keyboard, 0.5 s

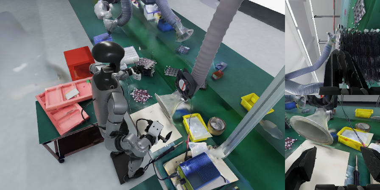R 101 730 439, 64 25 73, 75 3 -66, 80. L 2 783 975, 84 1 54, -1 100 0, 4. Camera 892, 0 74 67, 100 0 0

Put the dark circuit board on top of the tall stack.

L> z72
